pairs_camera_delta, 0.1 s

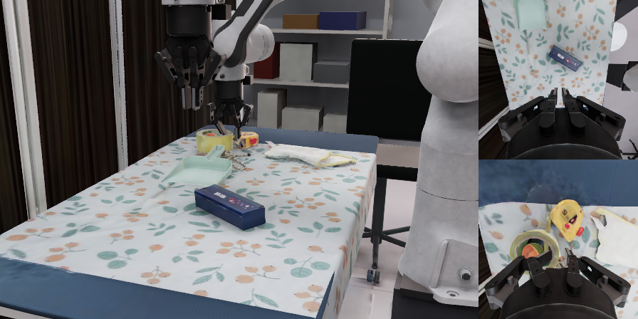R -25 -74 1509, 3 96 30, 94 8 -33, 32. L -84 -108 931, 1 96 28, 93 10 -35, 12. Camera 406, 0 -96 -28

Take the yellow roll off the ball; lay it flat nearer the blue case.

R: position x=-4 y=+6 z=+3 rotation rx=-0.9 ry=-0.9 rz=+1.3 grip=+1 | L: position x=+0 y=+0 z=+0 rotation rx=-0.1 ry=-0.1 rz=+0.0
